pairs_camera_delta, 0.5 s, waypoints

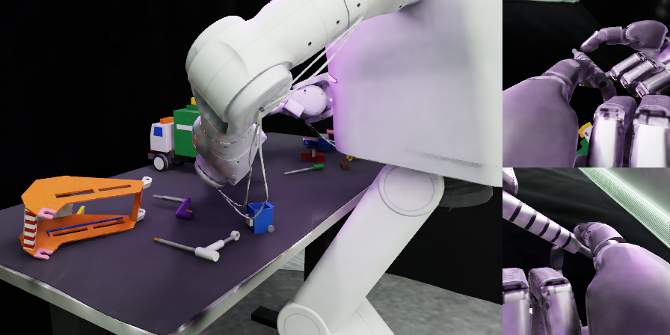R -38 -217 1096, -51 -26 -82, 84 -35 -41, 23, tips -38 -79 198, -34 -107 196, -18 -75 99, 1 -78 91, 19 -87 80. L -29 -160 1070, 35 -87 36, 0 38 92, 16, tips -41 83 194, -40 107 195, -17 75 101, 3 76 93, 21 82 84. Camera 338, 0 -97 -26

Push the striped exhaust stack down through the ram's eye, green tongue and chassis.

R: position x=+4 y=+3 z=+5 rotation rx=+0.4 ry=+0.0 rz=-0.2 grip=+4 index index_x=+0 index_y=-1 index_z=+0 | L: position x=+1 y=+1 z=+0 rotation rx=-0.1 ry=+0.1 rz=-0.3 grip=-16 thumb thumb_x=+0 thumb_y=+0 thumb_z=+0 index index_x=+0 index_y=+0 index_z=+0
